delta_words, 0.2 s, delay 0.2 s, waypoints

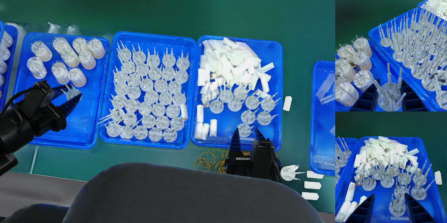R 196 816 127, 3 49 87, 100 0 -3, 43. L -240 819 234, 58 52 62, 73 1 -68, 28. Camera 931, 0 98 22, 100 0 0

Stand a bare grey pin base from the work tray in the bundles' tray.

R right 6 down 4 near 5 cw 1 close 1 L left 12 down 8 near 3 tipnear 1 ccw 1 close 15
